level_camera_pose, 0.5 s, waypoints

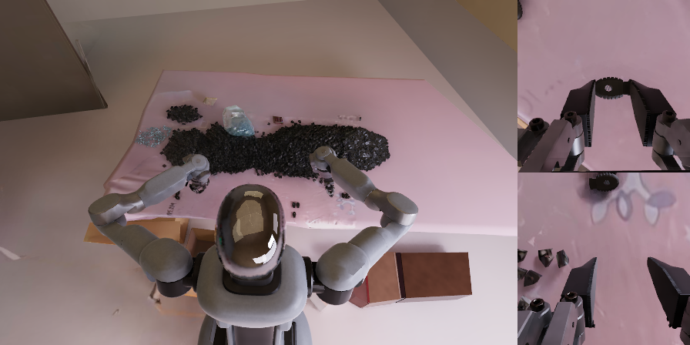R 350 1205 699, 28 96 0, 0 0 -100, 42. L -289 1199 704, -14 97 19, 80 0 60, 29. Camera 1273, 0 83 56, 100 0 0
R587801425528596500500500400042 L428800426486597519580500560029

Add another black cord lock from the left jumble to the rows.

R601808428541591502503500400042 L454800423500596529600499503023
